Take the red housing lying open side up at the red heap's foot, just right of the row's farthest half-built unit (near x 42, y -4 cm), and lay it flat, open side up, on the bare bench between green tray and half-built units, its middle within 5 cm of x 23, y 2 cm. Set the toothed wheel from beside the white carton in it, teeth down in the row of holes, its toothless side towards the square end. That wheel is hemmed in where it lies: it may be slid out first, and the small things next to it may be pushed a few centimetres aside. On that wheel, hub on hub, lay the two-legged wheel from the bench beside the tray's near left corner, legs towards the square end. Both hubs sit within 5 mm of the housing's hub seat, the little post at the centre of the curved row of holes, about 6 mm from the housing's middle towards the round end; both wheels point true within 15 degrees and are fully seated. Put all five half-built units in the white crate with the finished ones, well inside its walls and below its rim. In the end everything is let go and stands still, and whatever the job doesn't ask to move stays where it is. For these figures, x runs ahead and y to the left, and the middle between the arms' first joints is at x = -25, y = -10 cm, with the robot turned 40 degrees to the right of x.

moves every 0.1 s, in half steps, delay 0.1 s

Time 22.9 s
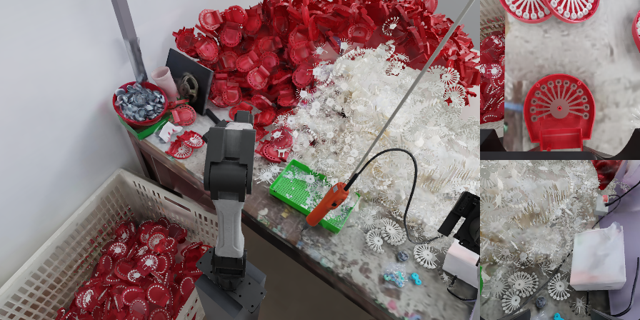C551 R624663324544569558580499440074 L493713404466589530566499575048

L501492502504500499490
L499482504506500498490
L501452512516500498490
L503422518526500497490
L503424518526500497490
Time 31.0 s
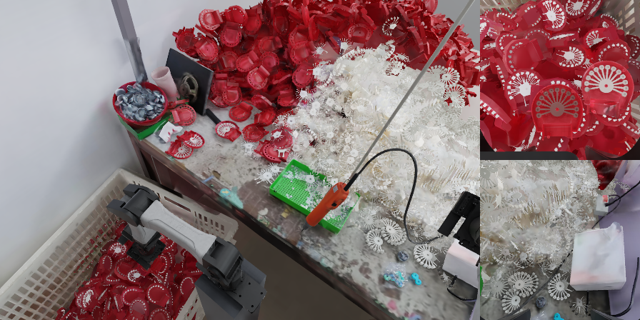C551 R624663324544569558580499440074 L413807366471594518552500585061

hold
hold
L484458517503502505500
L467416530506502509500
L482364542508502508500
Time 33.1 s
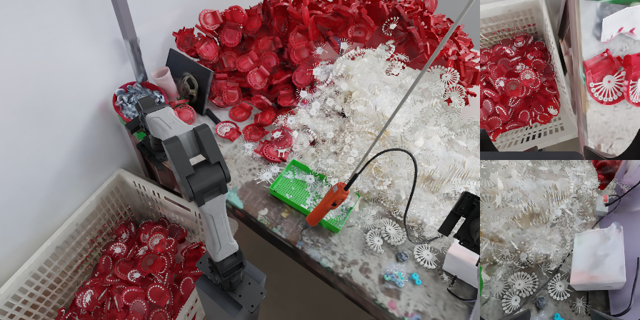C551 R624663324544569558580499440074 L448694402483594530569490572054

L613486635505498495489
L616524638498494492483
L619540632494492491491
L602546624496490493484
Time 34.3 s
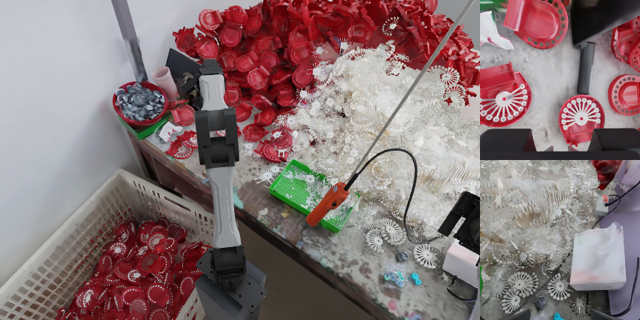C551 R624663324544569558580499440074 L481696444487592536571483568018

L499534504496496499500
L499534502494496500500
L500530500494498500500
L500518500
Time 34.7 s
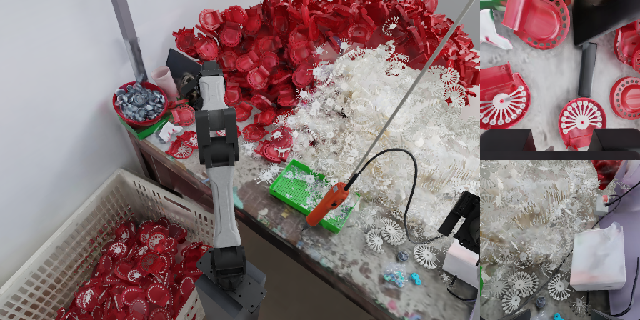C551 R624663324544569558580499440074 L481699445487593535570484569018

hold
L501494502
L502494499
L502494499
L502494499
L502494499
L502494499
L502494499
L502494499
L502494499
L500508506
L497522511
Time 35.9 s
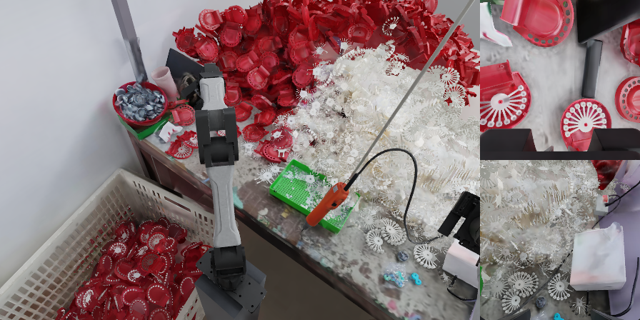C551 R624663324544569558580499440074 L481701445486593534570485570018

L493536514
L493550512496498499500
L493560506492498500500
L493564504491498498500
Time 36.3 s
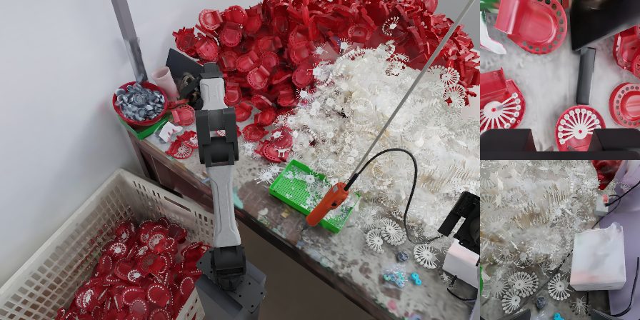C551 R624663324544569558580499440074 L480702448486592537570482569018

L493550504494498500500
L494540502
L493534498494498500500
L495534495493498498500
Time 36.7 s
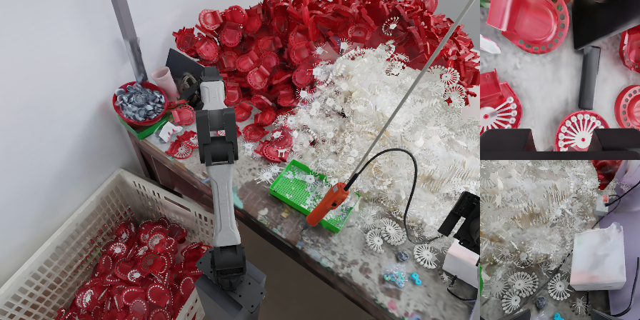C551 R624663324544569558580499440074 L480705449486592537570483569018

L495532495493498498500
L495532495493498498500
L495532495493500498500
L495532495493500498500
L497526497
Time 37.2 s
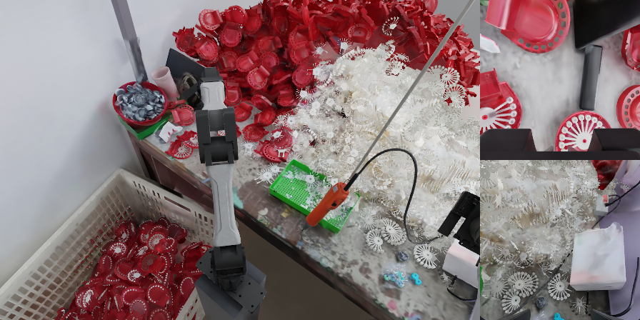C551 R624663324544569558580499440074 L480707449486592536570484570018

L500514500
hold
L501496502
L499494502
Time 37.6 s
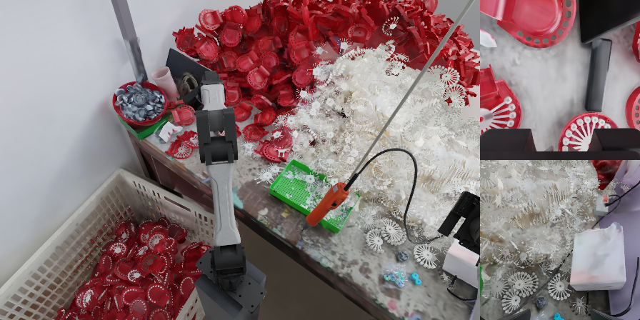C551 R624663324544569558580499440074 L480710448486593534570485570018

L499494502
L499494502
L499494502
L499494502
L499494502
L497496503
L498496501
hold
L498500499501500502483
L498502501501500502483
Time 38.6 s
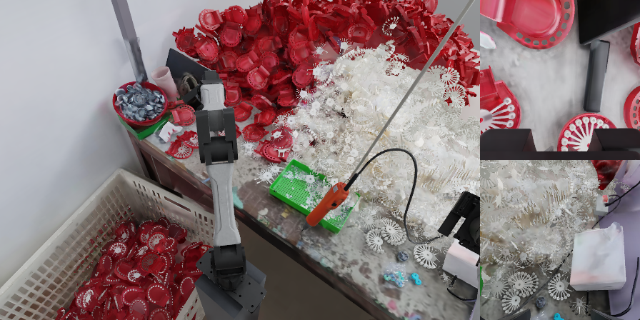C551 R624663324544569558580499440074 L480710449486593534570484570011

hold
hold
hold
hold
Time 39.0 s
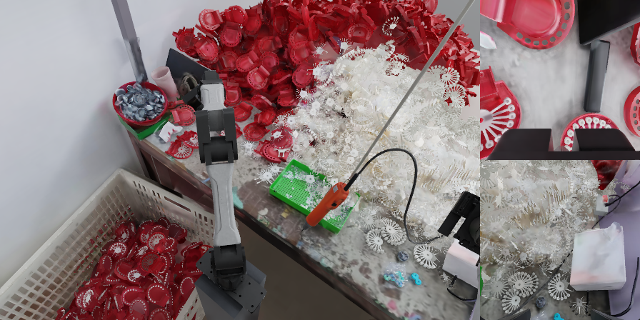C551 R624663324544569558580499440074 L480710449486593534570484570000

L500494500
L500488500502500499500
L501466502506500500500
L501444504513500501500
L500418506518500504500
L498390509524500504500
L500400508521500502500
L501422504517500502500
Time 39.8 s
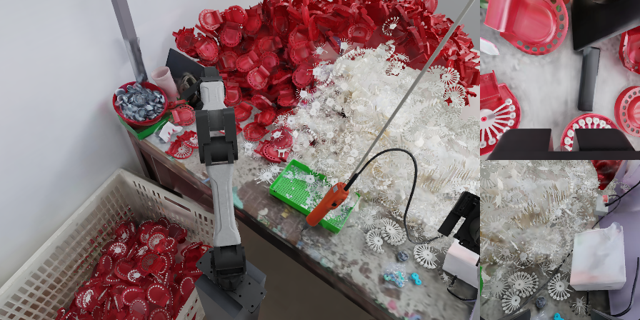C551 R624663324544569558580499440074 L480704450486591539570481569000

L501452502511500501500
L501468498
L501470498
L501470498
L501472498
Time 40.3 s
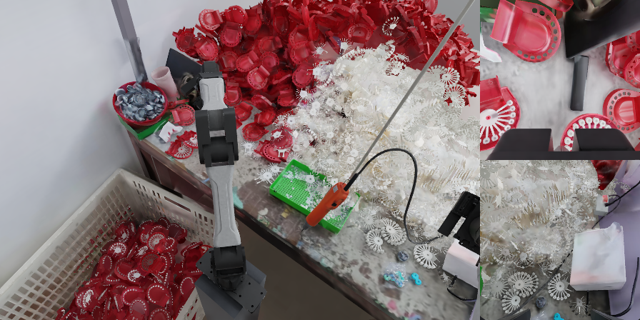C551 R624663324544569558580499440074 L480699451485589542570479568000

L501476496
L501490496
L501504496
L501512496
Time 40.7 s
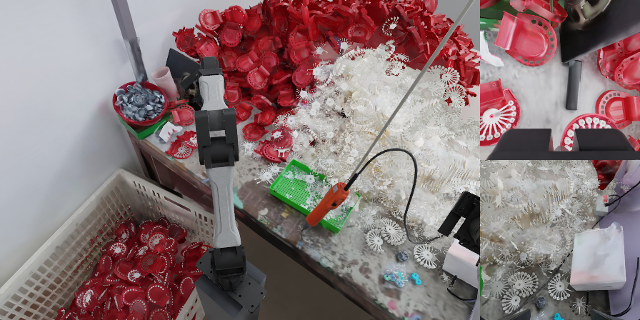C551 R624663324544569558580499440074 L480694451485588546570477567000

L501512498
L502508499
L502508499
L500508500
L502508499
L502508499
L500508500
L500506500
L463498456487494497500
L424490411476490496500
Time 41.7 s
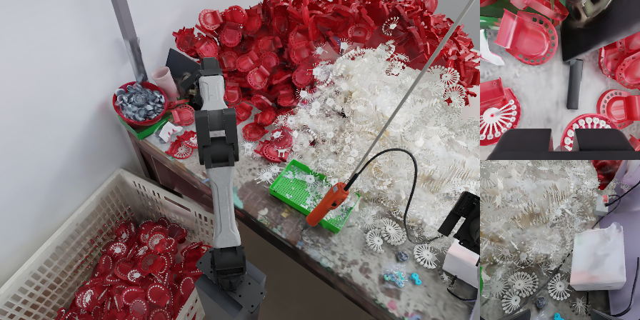C551 R624663324544569558580499440074 L480695450485588544570478568000

L387486381479486498500
L368468380494484502500
L371456382505486503500
L380458387509490504500
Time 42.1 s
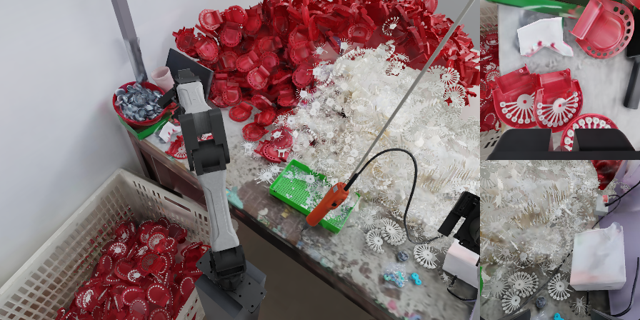C551 R624663324544569558580499440074 L462698430483594529562487578000

L386468386507492502500
L388480383504494501500
L388496383504494501500
L388506385505494503500
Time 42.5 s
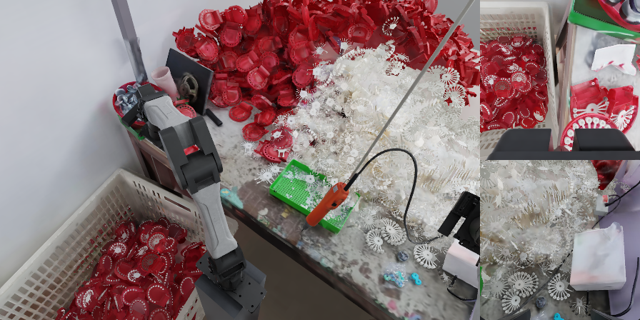C551 R624663324544569558580499440074 L441695410480594529553485583000

L391532387504496501500
L393552386502496501500
L394566386502498501500
L396576385500498500500
